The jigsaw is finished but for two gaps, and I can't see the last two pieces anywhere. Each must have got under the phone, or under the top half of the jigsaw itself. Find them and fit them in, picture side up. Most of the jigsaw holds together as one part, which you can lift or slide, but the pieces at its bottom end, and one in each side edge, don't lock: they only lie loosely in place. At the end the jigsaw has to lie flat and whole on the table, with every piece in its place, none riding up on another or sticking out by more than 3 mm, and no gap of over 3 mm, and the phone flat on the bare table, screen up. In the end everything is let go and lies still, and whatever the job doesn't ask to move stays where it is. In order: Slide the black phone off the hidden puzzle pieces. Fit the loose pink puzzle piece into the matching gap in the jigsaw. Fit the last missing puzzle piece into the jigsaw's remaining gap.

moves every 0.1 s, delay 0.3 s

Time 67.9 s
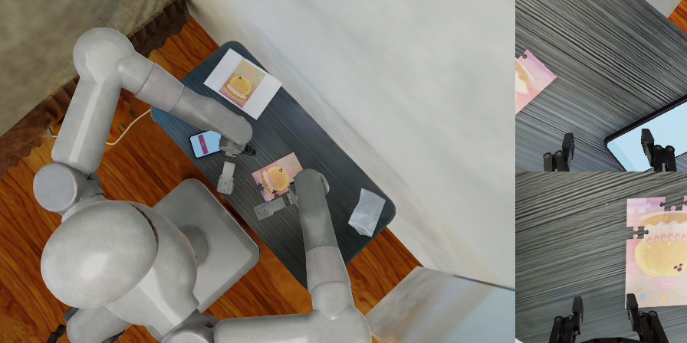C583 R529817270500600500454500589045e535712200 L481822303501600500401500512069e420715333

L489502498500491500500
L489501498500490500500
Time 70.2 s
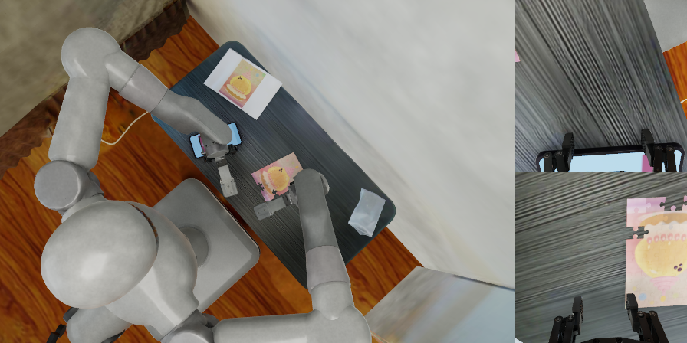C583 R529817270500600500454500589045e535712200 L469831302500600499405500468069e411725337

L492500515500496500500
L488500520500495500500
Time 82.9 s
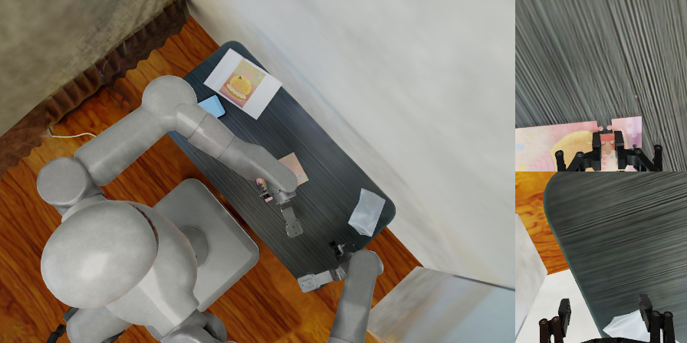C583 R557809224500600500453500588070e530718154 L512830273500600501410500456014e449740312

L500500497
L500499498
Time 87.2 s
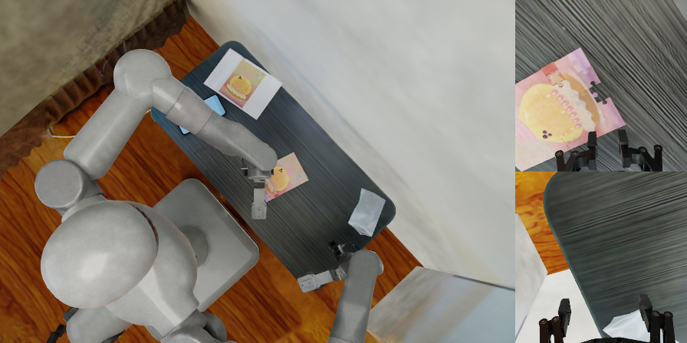C583 R557809224500600500453500588070e530718154 L497825290500600499400500503022e434727326

L478501530501518500500
L477503529500517500500
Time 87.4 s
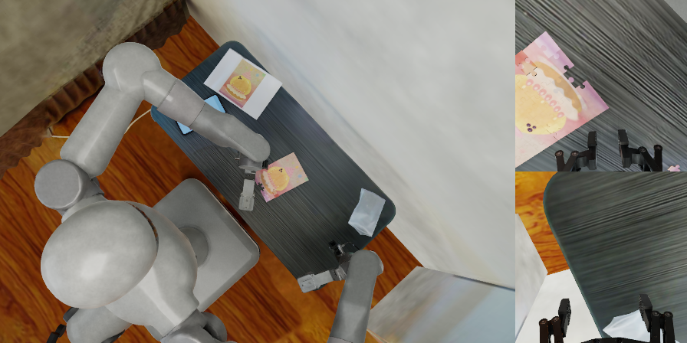C583 R557809224500600500453500588070e530718154 L492825295500600499401500516022e430724329

L479504526500516500500
L486502517500510500500
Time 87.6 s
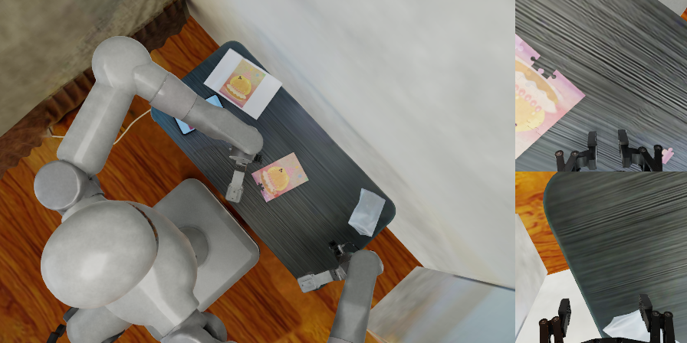C583 R557809224500600500453500588070e530718154 L488825301500600500405500530022e425722331

L489502514500508500500
L490502514501510500500
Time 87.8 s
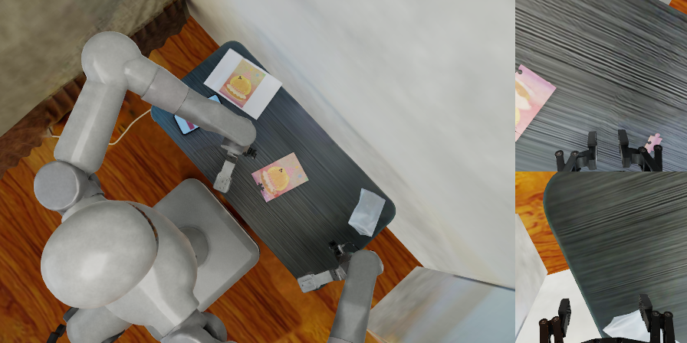C583 R557809224500600500453500588070e530718154 L484826306500600500409500541022e421721333

L489503514501509500500
L491502511500507500500
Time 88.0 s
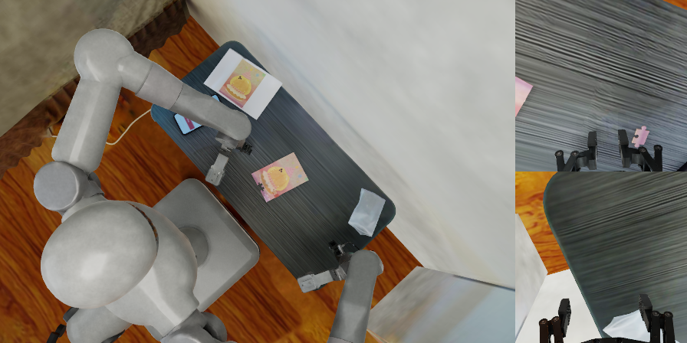C583 R557809224500600500453500588070e530718154 L482826309500600499412501547022e418720334

L494501507500504500500
L496502506500505500500
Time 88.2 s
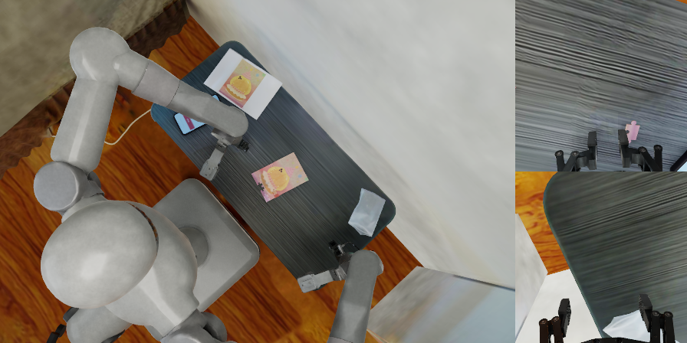C583 R557809224500600500453500588070e530718154 L480827312500600500415500553022e416720335

L496504505500506500500
L496504506500505500500
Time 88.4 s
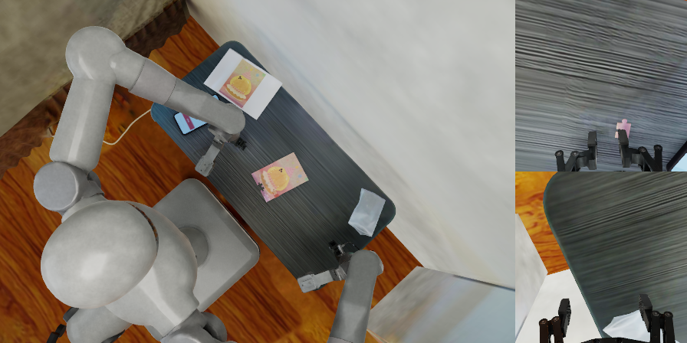C583 R557809224500600500453500588070e530718154 L478827313500600500417500555022e415720335

L496504505500505500500
L496504505500506500500
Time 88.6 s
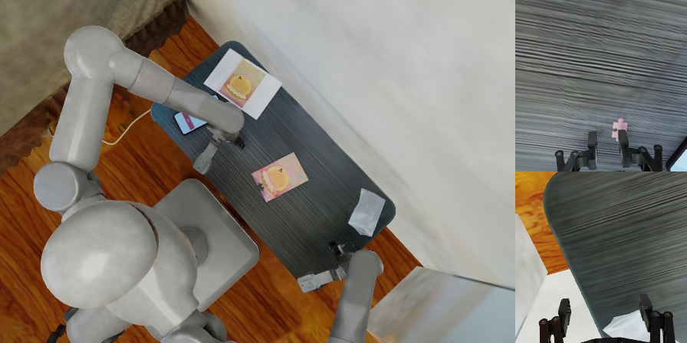C583 R557809224500600500453500588070e530718154 L477827314500600500419500559022e414720335

L496505505500506500500
L497504504500503500500
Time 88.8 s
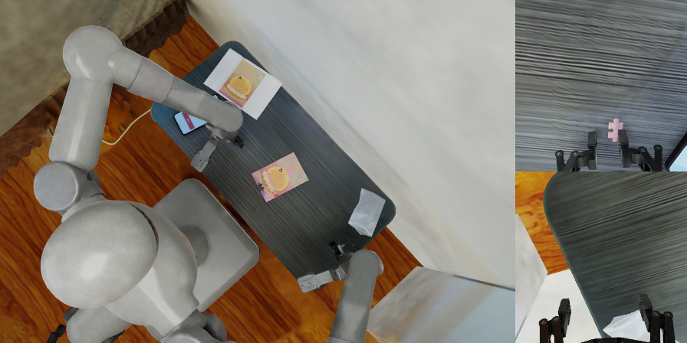C583 R557809224500600500453500588070e530718154 L477828315500600500422500562022e414720335

L498502502
Le498505502
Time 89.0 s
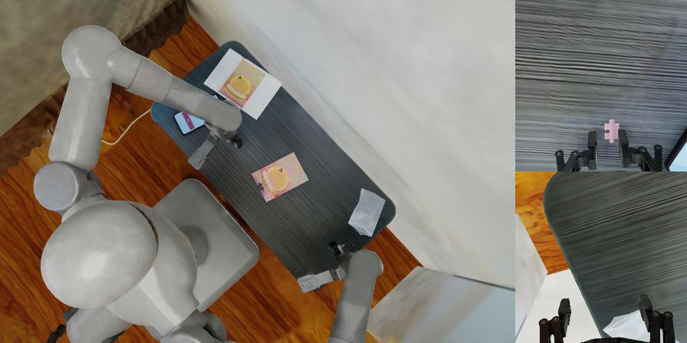C583 R557809224500600500453500588070e530718154 L476829316501600500425501566022e413720336

Le498505501
hold
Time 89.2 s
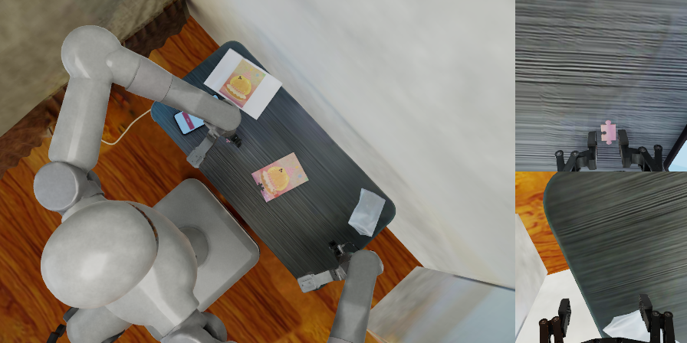C583 R557809224500600500453500588070e530718154 L476829316500600500425501566022e413720336

hold
hold
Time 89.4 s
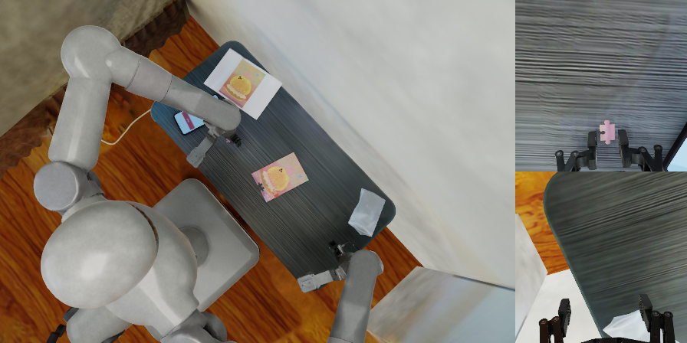C583 R557809224500600500453500588070e530718154 L476829316500600500425501566022e413721336

hold
L500503501501501500500
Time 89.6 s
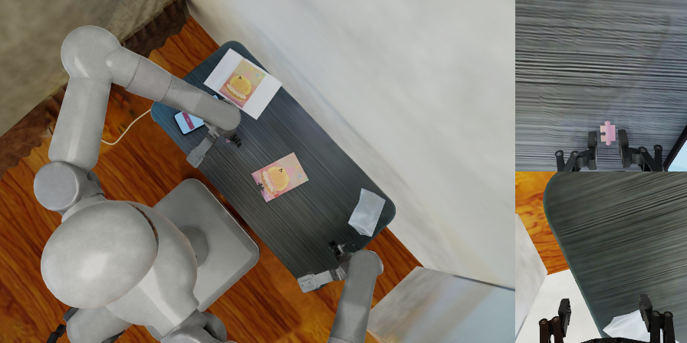C583 R557809224500600500453500588070e530718154 L476829316500600500425501566022e412721336

L500506501
L499506500
L499505500
L500505500
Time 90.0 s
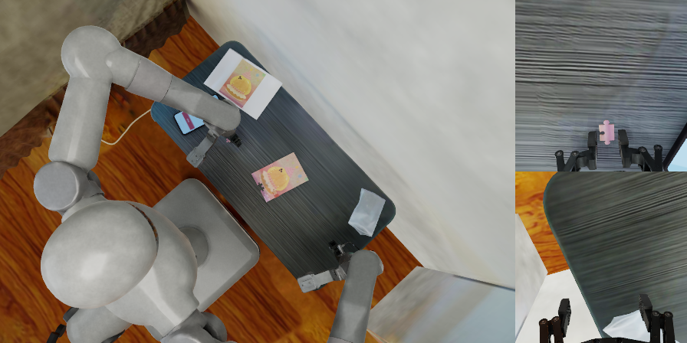C583 R557809224500600500453500588070e530718154 L476830317500600500425500567022e413721336

L500505499
L500504499
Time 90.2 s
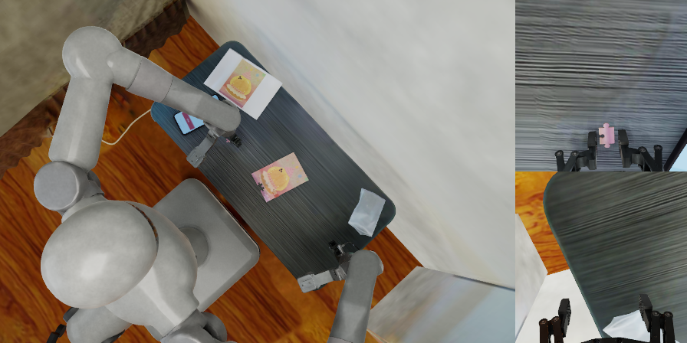C583 R557809224500600500453500588070e530718154 L476831317500600500426500567022e413722336

L500502499500501501495
L500502500500501501495
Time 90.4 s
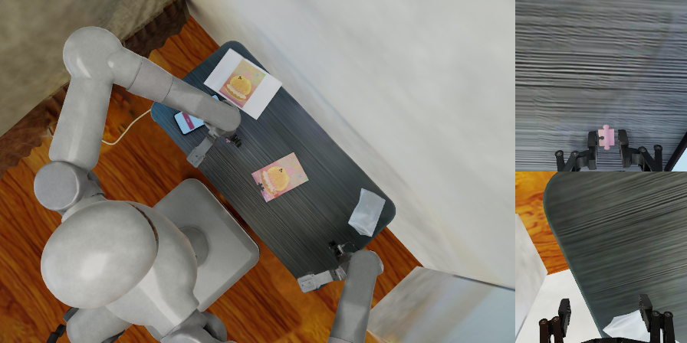C583 R557809224500600500453500588070e530718154 L476832317500600500425500567022e413722336

L499502500500500500494e498506501
L499502499500500500494e496506502
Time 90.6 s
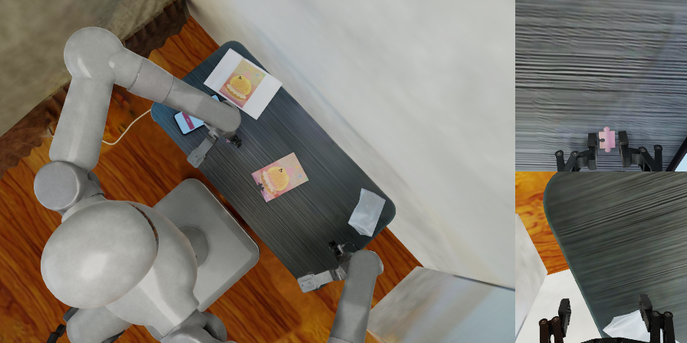C583 R557809224500600500453500588070e530718154 L476832317500600500426500567021e414723336

L499502498499500500494
L499501498499500500494
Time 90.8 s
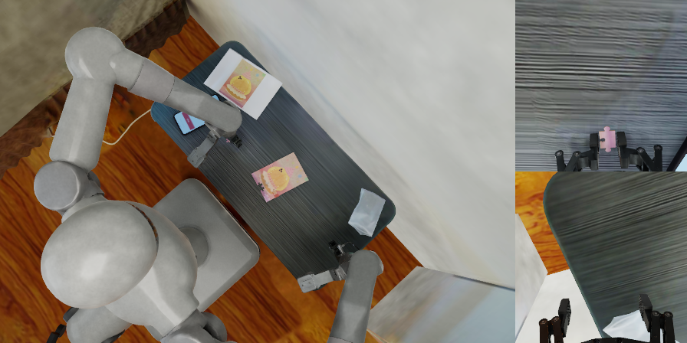C583 R557809224500600500453500588070e530718154 L476833317500600501426500567017e413723336

hold
hold
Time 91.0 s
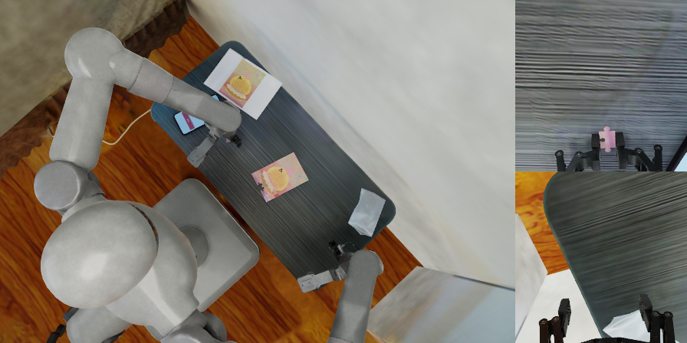C583 R557809224500600500453500588070e530718154 L476833317500600501426500567014e413724336

hold
L500501499500500500507
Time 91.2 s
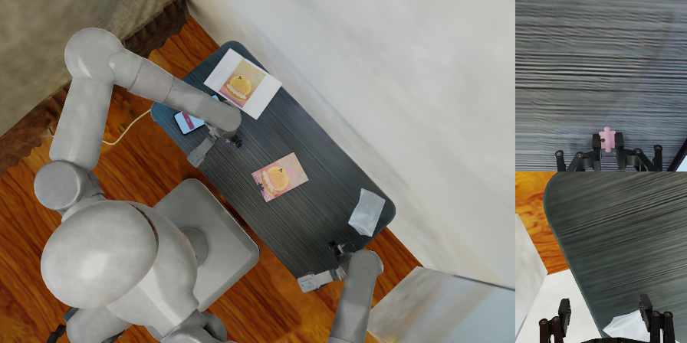C583 R557809224500600500453500588070e530718154 L476833317500600500426500567013e413724336

hold
hold
L499495499
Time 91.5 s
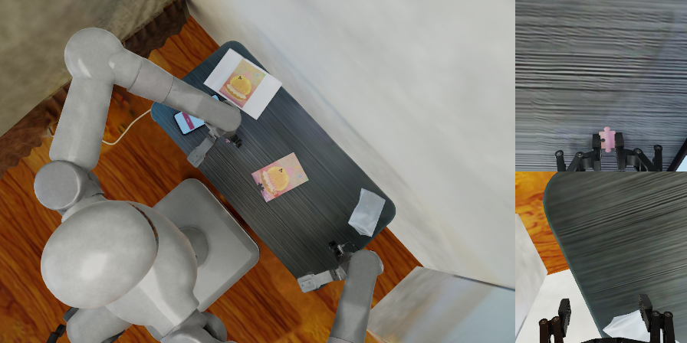C583 R557809224500600500453500588070e530718154 L476833317500600500426500567013e413724336

L499489499
L506484494500492500500
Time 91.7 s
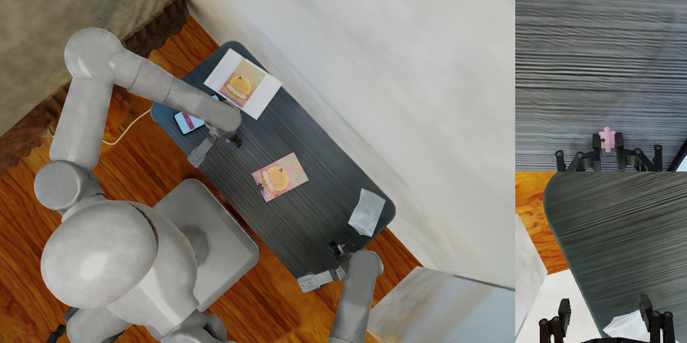C583 R557809224500600500453500588070e530718154 L476833317500600500426500567013e413724336

L512483488500484500500
L516487480500483499500
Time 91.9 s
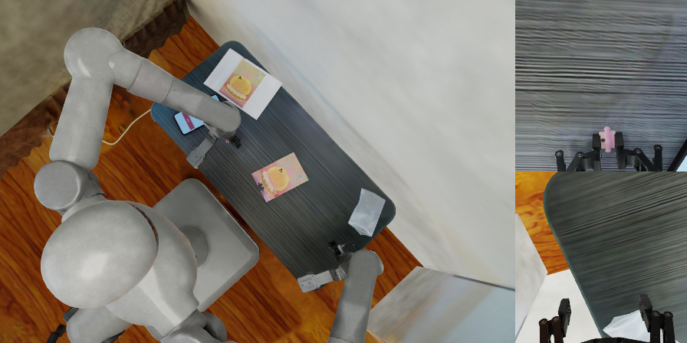C583 R557809224500600500453500588070e530718154 L475831316500600500426500567013e412723336

L516492478501483499500
L516494476500483500500
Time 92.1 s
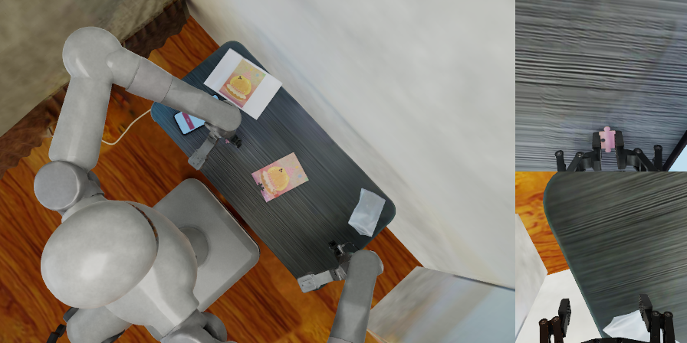C583 R557809224500600500453500588070e530718154 L477828314499600500418499558013e413723336

L516495475500483500500
L517496477500482499500
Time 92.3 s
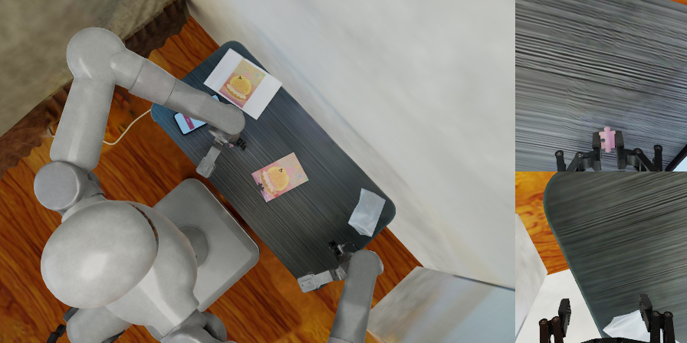C583 R557809224500600500453500588070e530718154 L480827310500600500411500546013e416723335

L517497477500482500500
L517498477500482500500e522500489
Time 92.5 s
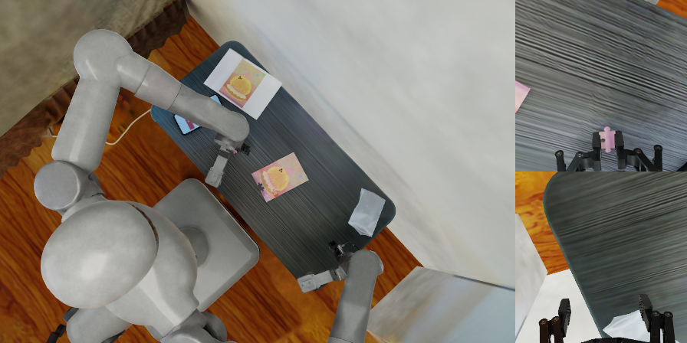C583 R557809224500600500453500588070e530718154 L483826305500600500406500534013e420723334

L517499476500483499500e522500488
L516499478501483499500
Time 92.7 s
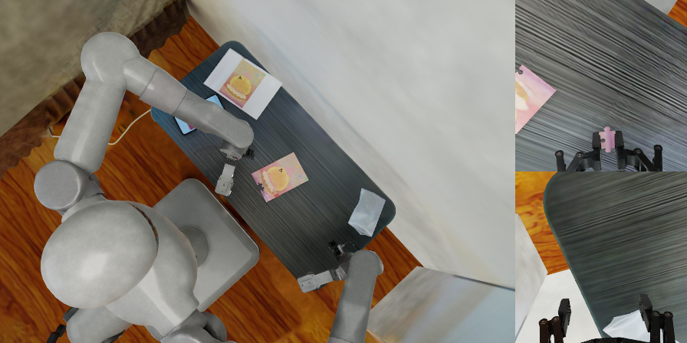C583 R557809224500600500453500588070e530718154 L486825300499600500402499521013e423724332

L517500477500482500500
L517502476500482500500
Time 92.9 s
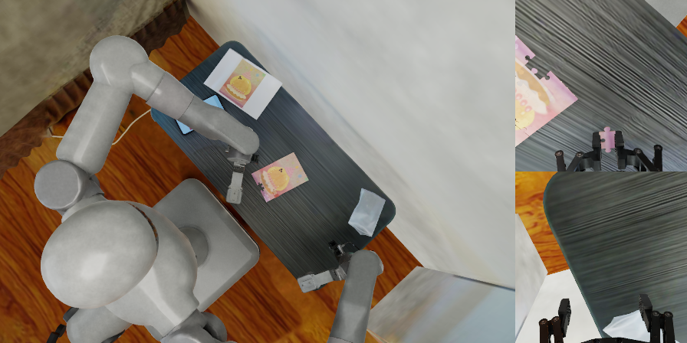C583 R557809224500600500453500588070e530718154 L489825295500600500400500508013e428725330

L517503477500483500500
L510502484500490500500
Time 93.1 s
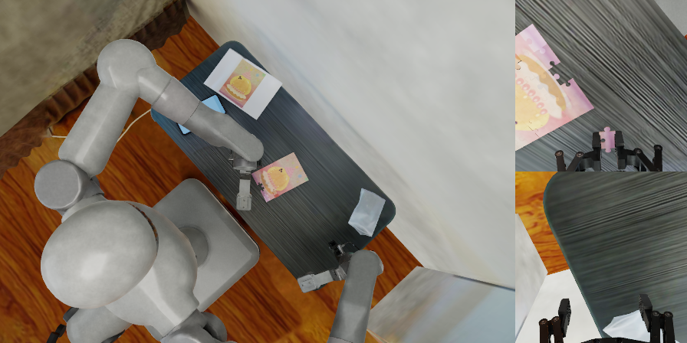C583 R557809224500600500453500588070e530718154 L492826291499600500400499495013e431726328

L509501487500491499500
L510501488500490499500
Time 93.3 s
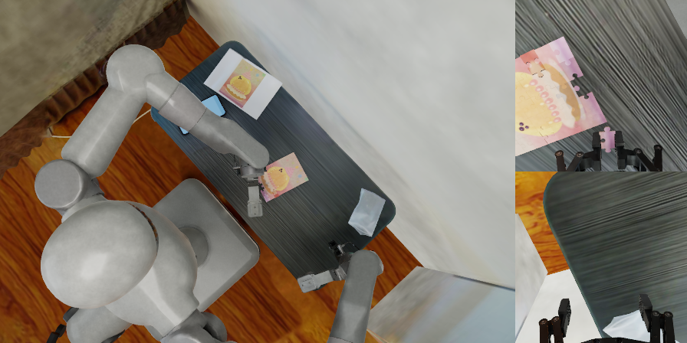C583 R557809224500600500453500588070e530718154 L495826286499600501402499482013e435729326

L510502486499491500500
L508502490499493500500
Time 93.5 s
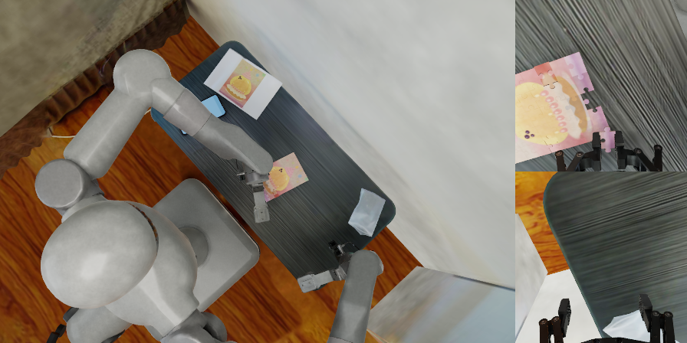C583 R557809224500600500453500588070e530718154 L496827284500600501403500476014e437731325

L506503492500493500500
L505504494500493500500
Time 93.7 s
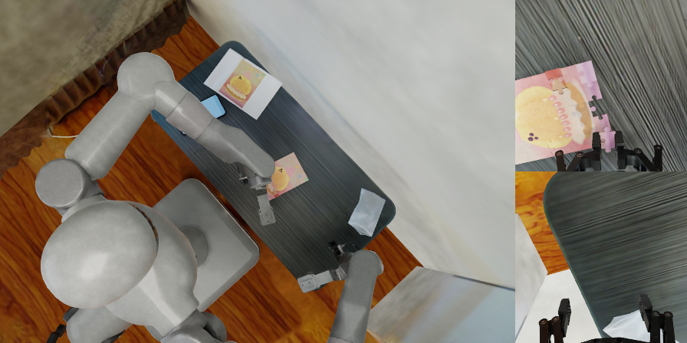C583 R557809224500600500453500588070e530718154 L498827282499600500405500469014e438733324

L504504494500494499500
L504504496500494499500
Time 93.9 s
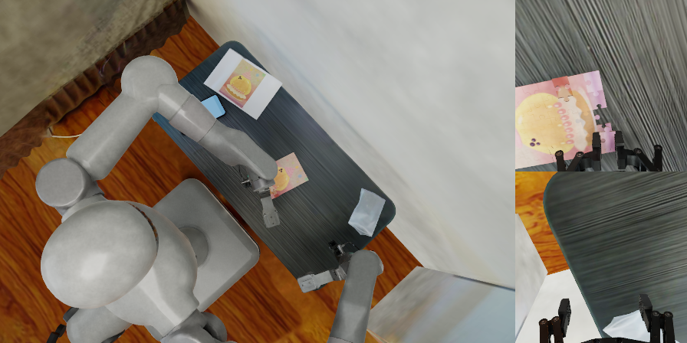C583 R557809224500600500453500588070e530718154 L499828280499600501407500465014e440734322

L503504495499495500500
L504504495499495500500
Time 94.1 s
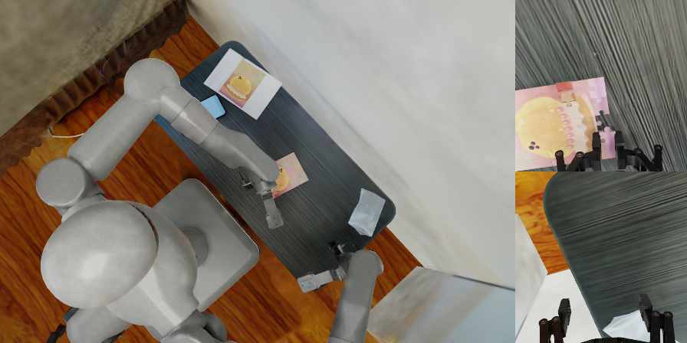C583 R557809224500600500453500588070e530718154 L500829279500600501408500460014e440736322

L503502497500496500500e504499496
L502500498e504496497
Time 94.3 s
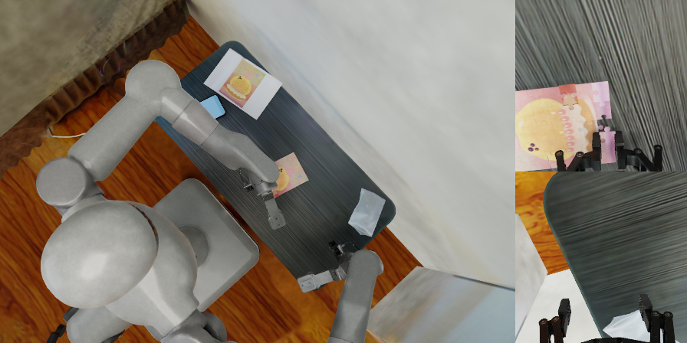C583 R557809224500600500453500588070e530718154 L500830278500600500410500457014e440738322

L502498502
L502499501
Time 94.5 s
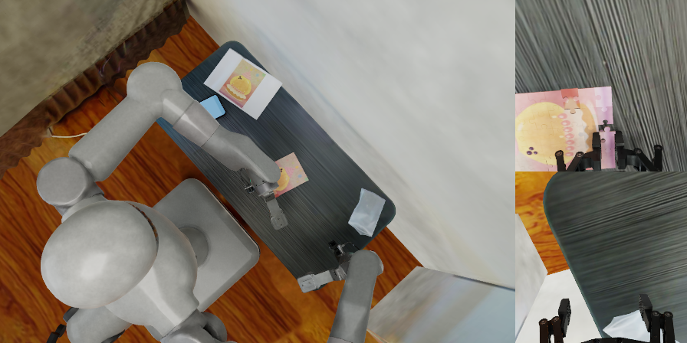C583 R557809224500600500453500588070e530718154 L500831277499600499411499454014e441739321

L502499501
L502499501
